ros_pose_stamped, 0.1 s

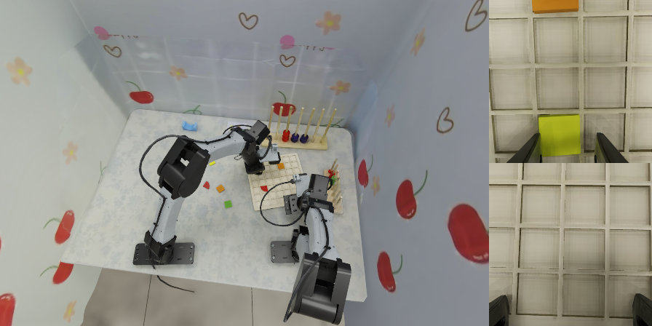R 185 -239 18, 48 11 -87, 18 -98 -3, 80. L 319 -102 22, 5 -30 -95, -99 -14 -1, 35. Camera -168 -46 914, 50 0 -87, -1 -100 -1
right_pose: {position: {x: 0.1851, y: -0.2390, z: 0.0176}, orientation: {x: -0.963, y: -0.083, z: -0.252, w: 0.038}}
right_gripper: {position: 0.0798}
left_pose: {position: {x: 0.3188, y: -0.1019, z: 0.0222}, orientation: {x: 0.746, y: -0.649, z: 0.118, w: 0.096}}
left_gripper: {position: 0.0346}

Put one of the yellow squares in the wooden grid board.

right_pose: {position: {x: 0.1778, y: -0.2400, z: 0.0114}, orientation: {x: -0.967, y: -0.079, z: -0.238, w: 0.035}}
right_gripper: {position: 0.0801}
left_pose: {position: {x: 0.3237, y: -0.0840, z: 0.0705}, orientation: {x: 0.782, y: -0.598, z: 0.154, w: 0.085}}
left_gripper: {position: 0.0329}
